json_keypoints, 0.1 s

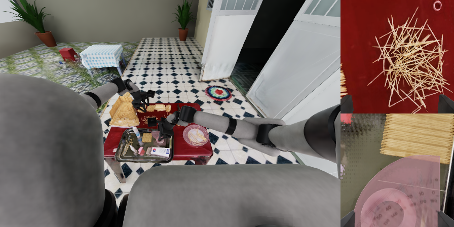R 400 115 52, -6 51 -86, 99 13 1, 51. L 577 209 98, -8 -37 -93, -98 18 1, 59. Base. Camera 65 61 580, 69 -1 -72, -1 -100 0
{"right": {"points": [408.1, 54.6, 154.9, 365.2, 110.4, 51.5, 435.8, 119.9, 51.9]}, "left": {"points": [585.8, 253.2, 209.0, 537.8, 216.5, 98.1, 615.5, 202.1, 97.3]}, "base": [0.0, 0.0, 0.000]}

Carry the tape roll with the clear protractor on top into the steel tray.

{"right": {"points": [408.5, 54.4, 153.7, 367.4, 110.4, 50.3, 433.4, 119.5, 50.4]}, "left": {"points": [586.3, 253.2, 210.4, 538.0, 216.5, 99.3, 616.7, 201.9, 98.8]}}
